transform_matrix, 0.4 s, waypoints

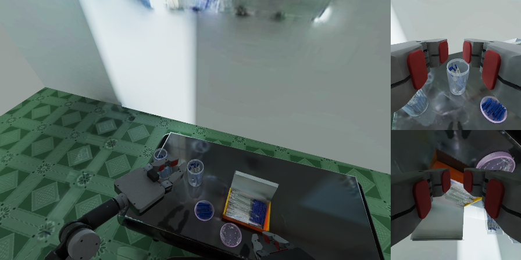R 269 -268 85, 57 11 -81, -19 98 -1, 28. L 504 63 268, 72 -62 -31, -66 -75 -3, 32. Base. Camera 81 0 944, 67 0 -74, 1 -100 1
right matrix: -0.795 -0.195 0.575 0.269 -0.161 0.981 0.110 -0.268 -0.585 -0.005 -0.811 0.085; gripper: 0.028
left matrix: 0.216 -0.659 0.720 0.504 -0.224 -0.752 -0.620 0.063 0.950 -0.027 -0.311 0.268; gripper: 0.032
base: 0.000 0.000 0.000

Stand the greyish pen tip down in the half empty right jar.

right matrix: -0.798 -0.193 0.571 0.259 -0.158 0.981 0.111 -0.296 -0.581 -0.002 -0.814 0.143; gripper: 0.042
left matrix: 0.218 -0.657 0.721 0.504 -0.225 -0.753 -0.618 0.063 0.950 -0.028 -0.312 0.268; gripper: 0.031
